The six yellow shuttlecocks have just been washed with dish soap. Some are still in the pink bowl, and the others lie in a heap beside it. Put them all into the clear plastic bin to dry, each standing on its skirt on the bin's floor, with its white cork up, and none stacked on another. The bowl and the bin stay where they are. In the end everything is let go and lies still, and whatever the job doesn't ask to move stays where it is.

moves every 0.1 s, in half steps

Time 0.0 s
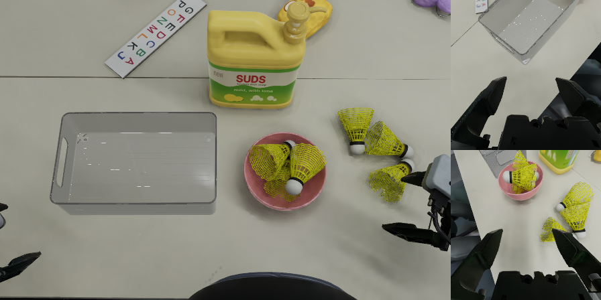C568 R562666299432568528549514586082e580628242 L428663287546577545565506424082e429624225

R502500504509482481500
R505502508518464463500
R509502511523450448500
R513502513524448444500
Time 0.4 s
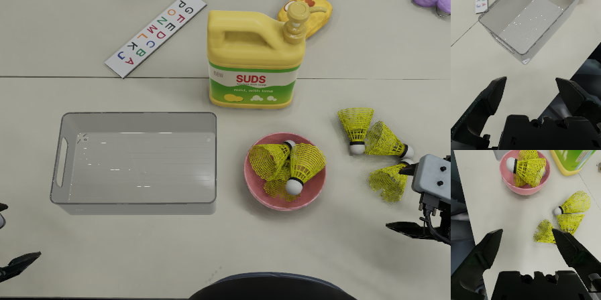C568 R563666301442578523531496595082e580626244 L428663287546577545565506424082e429624225

R517502517524448444500e510464523
R519502519524448444500e509462521
R521502521524448444494
R517510517522448444494
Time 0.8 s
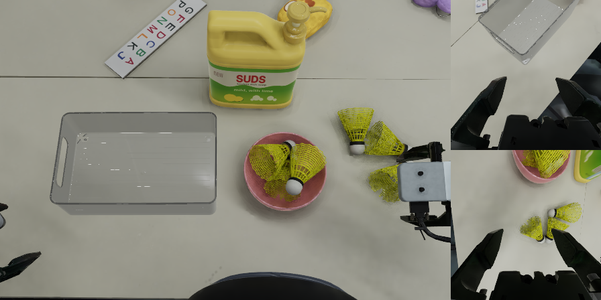C568 R566665305463591521495476597078e582621248 L428663287546577545565506424082e429624225

R521506519522448444489
R523500520524448444492
R519500517524448444500
R517502511526448442500
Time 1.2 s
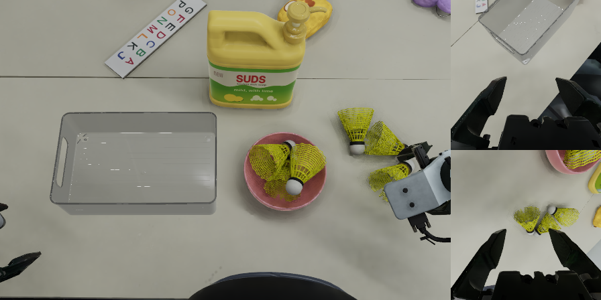C568 R569666308487596526457471585070e582619250 L428663287546577545565506424082e429624225

R509502507518464463500
R504500504509482481500
R504500502
R502496504
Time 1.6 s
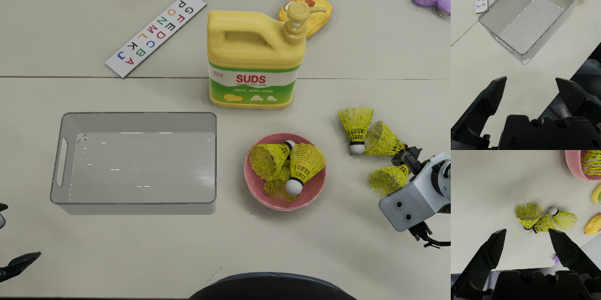C568 R570667308495595530444473578070e582618249 L428663287546577545565506424082e429624225

R504496502
R504496502
R502496504
hold
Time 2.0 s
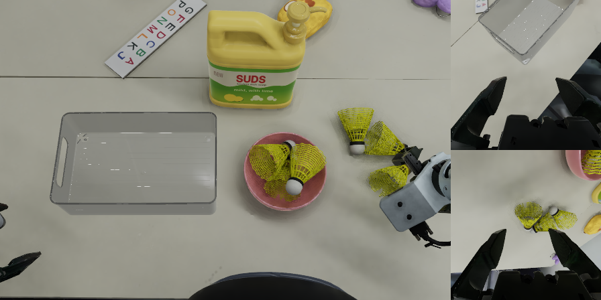C568 R570666308495595530443472578070e582618249 L428663287546577545565506424082e429624225

hold
hold
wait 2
R495524514490494501500
R492548527480486499500
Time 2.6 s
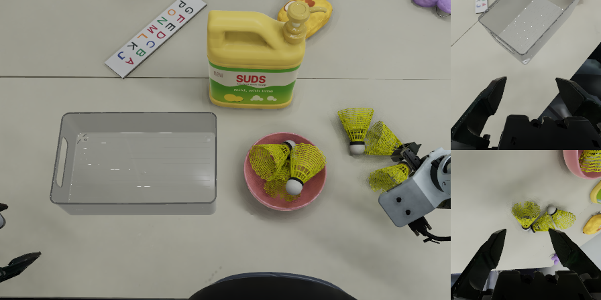C568 R569667311493595529442473577070e581618252 L428663287546577545565506424082e429624225

R493564522482488497500
R506572504486494495500
R510560497494500496500
R502546502
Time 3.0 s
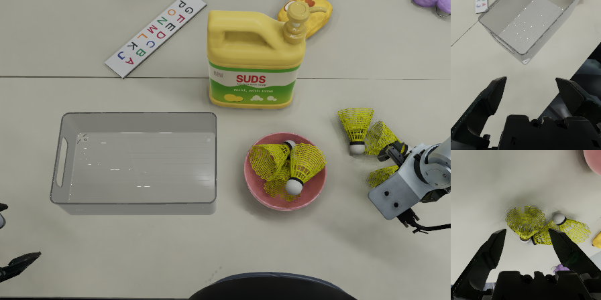C568 R569677313494597523439478577070e575621259 L428663287546577545565506424082e429624225

R502530502 Le494486498
R500522502 Le494484498
R500514502498498498494
R500508500498498498494
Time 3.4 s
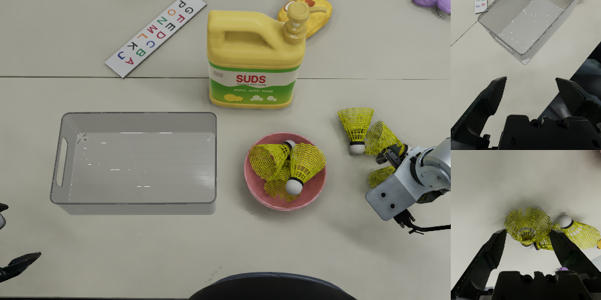C568 R569681314494597522440479577066e573622261 L428663287546577545564506424082e428622225

R500504498498498498487
R496504498500498500487
R498504498500498500487
R498504498498498500487
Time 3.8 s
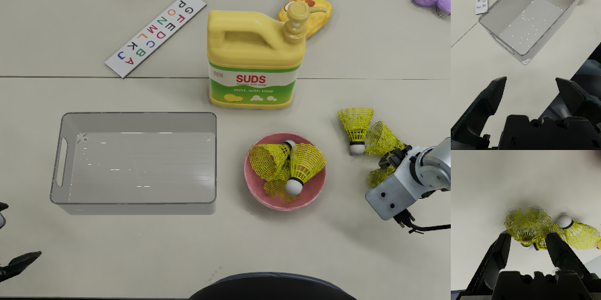C568 R569681314494597523439479576049e573622261 L428663287546576545565506424082e428622225

R498502496498498498487
R500502498498500498487
R498502498500500500487
R500502498500500500494
